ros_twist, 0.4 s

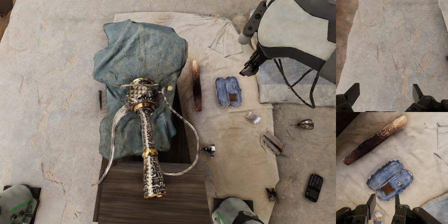R 563 -453 218, 0 4 -100, 86 -51 -2, 35. L 345 528 381, 46 -1 -89, 0 -100 1, 88. Camera 297 -196 685, 20 3 -98, 5 -100 -2

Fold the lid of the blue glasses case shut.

right_twist: {linear: {x: -0.011, y: 0.041, z: -0.030}, angular: {x: 0.01, y: -0.01, z: -0.72}}
right_gripper: {position: 0.035}
left_twist: {linear: {x: 0.000, y: 0.000, z: 0.000}, angular: {x: 0.00, y: 0.00, z: 0.00}}
left_gripper: {position: 0.088}
